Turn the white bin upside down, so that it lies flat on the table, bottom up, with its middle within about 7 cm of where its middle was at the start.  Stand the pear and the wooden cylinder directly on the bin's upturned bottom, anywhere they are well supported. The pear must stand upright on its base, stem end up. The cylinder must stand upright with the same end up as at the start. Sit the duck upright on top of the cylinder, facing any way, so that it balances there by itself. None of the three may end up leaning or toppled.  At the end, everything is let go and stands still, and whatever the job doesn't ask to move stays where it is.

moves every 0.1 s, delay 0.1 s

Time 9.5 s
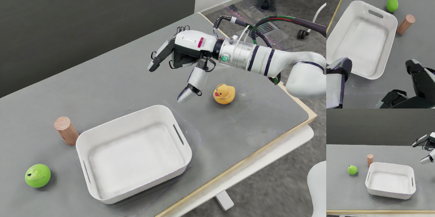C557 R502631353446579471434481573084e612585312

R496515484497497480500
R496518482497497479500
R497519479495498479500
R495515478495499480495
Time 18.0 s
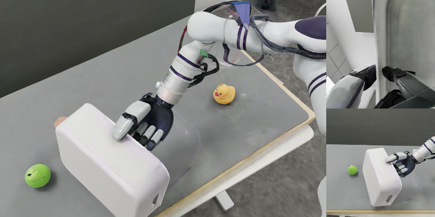C557 R473632317439467428477595476002e568587337

R499503502496502501500
R498498501
R498496500
R499498498
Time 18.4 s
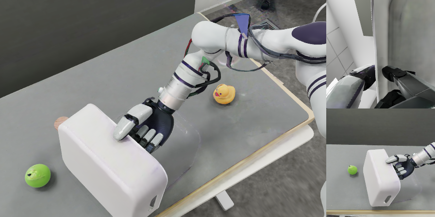C557 R473633318437465430476594474002e569589337

R499498498
hold
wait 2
R501507501
R503514503
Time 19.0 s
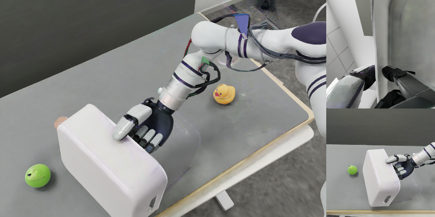C557 R473633317438464430476593474002e569589337

R508517510
R512515515
R517513521501501498500
R522515525504501496500
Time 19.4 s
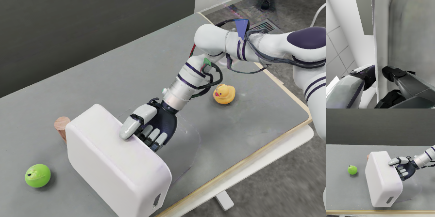C557 R477638322438464430475593474002e568591336

R519514521504501495500
R520517522505501493522
R522521524507500492522
R522524524509501492537
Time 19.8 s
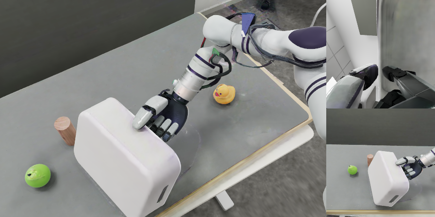C557 R485643330436473428482596480010e568591336

R518521520508501492531
R515522517508500493540
R513524514508500493532
R511530511507500493523
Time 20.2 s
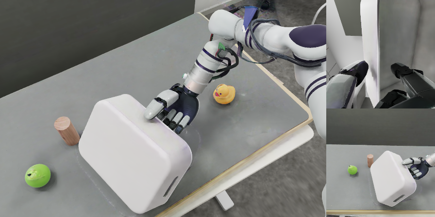C557 R491651337434487426491599491045e568591337

R510533510506500494514
R512536511505500494509
R515537512504500495506
R510524509502500496505
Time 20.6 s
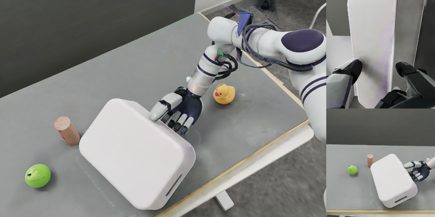C557 R495663342434496425496600498055e565593336

R508520508503501495505
R510522509505500494500
R514524510508500492500
R514522510510500490500
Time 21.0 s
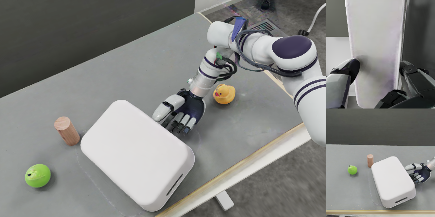C557 R498671345432505426504600504061e563595336

R511513508510499491500
R509509508511499491500
R508505508512499491500
R507501507512498491500
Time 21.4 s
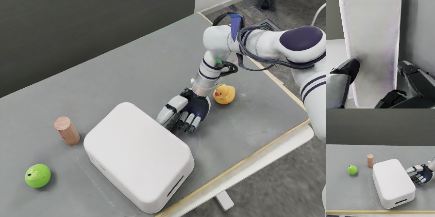C557 R501675348434525429518597518061e566589337

R509495509510498492500e502477501
R512492511509498493500e502479501
R508494509505499496500
R507483508506499496500
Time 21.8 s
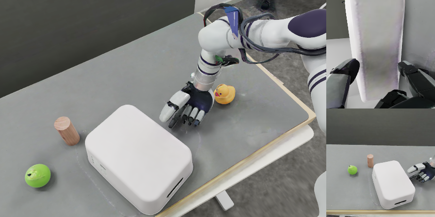C557 R504673351438538431525592529061e567581337

R511473510508500492500
R507479508506499495500
R503493503
R504502501
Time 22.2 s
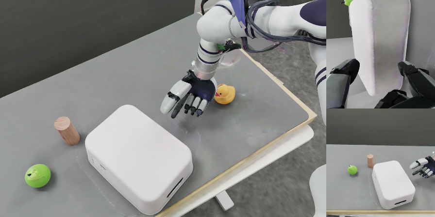C557 R505665353441546434531589534061e569576337

R504502502
R503502502
R503502502
R503502501
R502501500
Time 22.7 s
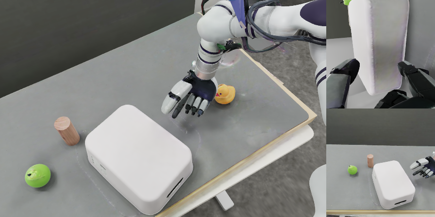C557 R506666354441547434532588534061e569576337

hold
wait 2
R500486500502499501500
R500471500504497501500
R492464501510494503500
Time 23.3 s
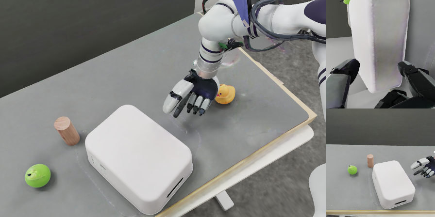C557 R507661353442548434531587537061e571574336

R484464501514491504500
R475472499516489504506
R468480500516489504506
R478489498509492502500
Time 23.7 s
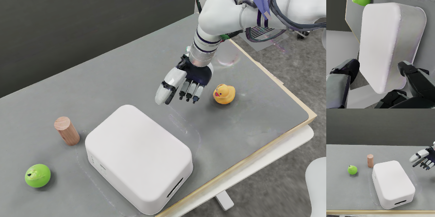C557 R498650354447559439522578558061e572568335

R477491498509493503506
R470492500513492504506
R475493498510492503505
R476494497510492502506e484490498
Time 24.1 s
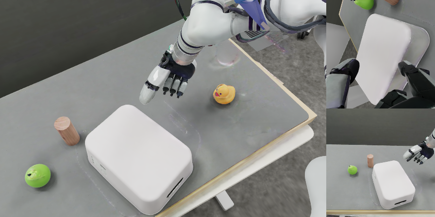C557 R488647354450565443512570570063e567565335

R469494499513492503506
R474494497509492503505
R475497496509492503505
R469499497512492503500
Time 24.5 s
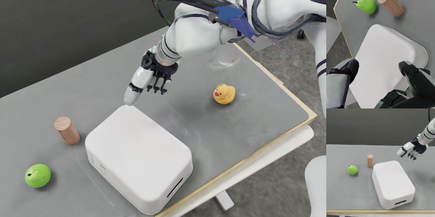C557 R479645355452572450505560580064e561562334

R474498494510492502500
R475500493510492502500
R469502495512491503500
R475503493509492502500
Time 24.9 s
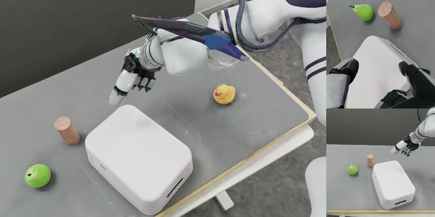C557 R467645354454577457493545589064e553562334

R475504493509493503500
R469505494512492504500
R475505492510492502500
R475506491509492502500
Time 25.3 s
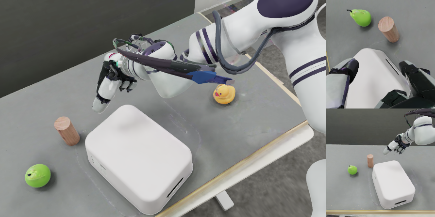C557 R456646352454581463482532593064e544565333

R469507493512492504500
R475507492510493503500e477508493
R475509491509493502500e477510492
R472509494511493503500
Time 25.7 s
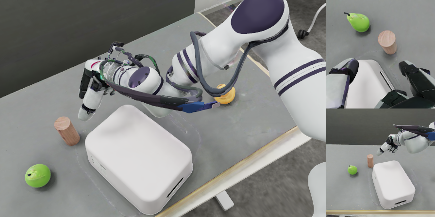C557 R446648351453583471473518595064e536569331

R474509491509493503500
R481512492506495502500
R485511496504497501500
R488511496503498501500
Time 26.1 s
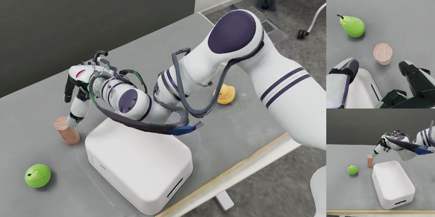C557 R437652349452585476466507594064e529575329

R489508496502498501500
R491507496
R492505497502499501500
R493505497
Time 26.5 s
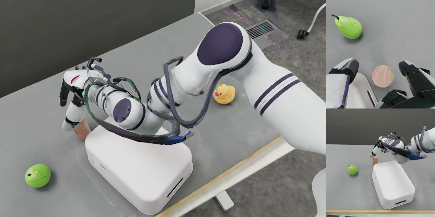C557 R433655348451584478464504593064e526578327

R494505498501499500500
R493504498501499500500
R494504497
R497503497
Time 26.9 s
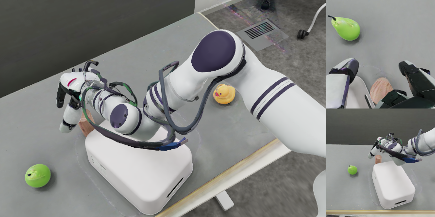C557 R431657347451585479464503593064e524580326

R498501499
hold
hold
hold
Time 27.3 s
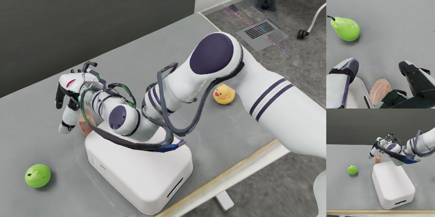C557 R431657347451585479464502593064e525580326

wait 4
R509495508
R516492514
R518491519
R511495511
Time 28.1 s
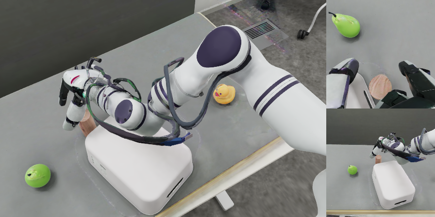C557 R435655351452585478463503593065e528579328

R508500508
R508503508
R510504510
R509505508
